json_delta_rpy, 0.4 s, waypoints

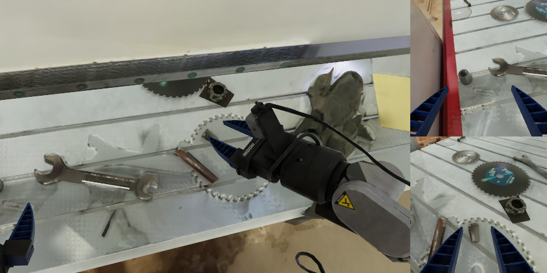R 331 -173 49, 65 52 -55, 62 -78 0, 44. L 233 226 87, 79 -12 -60, -16 -99 -2, 102. Camera 120 -1 603, 34 -23 -91, -19 -97 17

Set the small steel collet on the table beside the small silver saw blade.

{"right": {"position": {"x": -6.1, "y": 3.7, "z": -4.7}, "rotation": {"roll": -0.1, "pitch": 0.5, "yaw": -0.5}}}
